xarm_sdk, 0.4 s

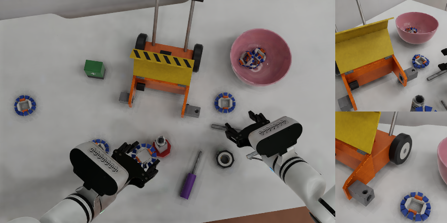R 338 -198 47, 67 23 -71, 32 -95 -1, 58. L 279 42 145, 46 -54 -71, -76 -65 0, 52. Camera 152 9 975, 25 -4 -97, -15 -99 0
right.set_servo_cartesian([338.5, -198.0, 47.5, -179.6, -45.1, 18.6])
right.set_gripper_position(842)
left.set_servo_cartesian([279.3, 41.6, 144.9, 179.7, -44.9, -49.5])
left.set_gripper_position(752)

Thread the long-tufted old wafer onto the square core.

right.set_servo_cartesian([370.5, -187.0, 33.6, -179.6, -45.1, 18.6])
right.set_gripper_position(850)
left.set_servo_cartesian([293.3, 22.4, 144.2, 179.8, -45.0, -49.6])
left.set_gripper_position(154)
